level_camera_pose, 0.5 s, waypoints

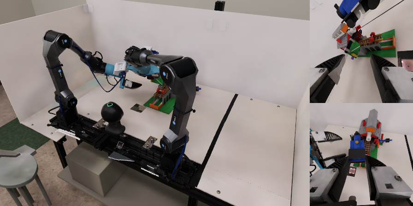R -24 497 954, 22 69 69, 96 -2 -29, 40. L -80 572 1064, 92 36 13, -14 63 -76, 69. Camera 840, 0 57 82, 100 0 0
R494624488522569569596498471040 L480643516592536513486563424069

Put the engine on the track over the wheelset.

R500636490536571561587499450000 L480643516592536513486563424070
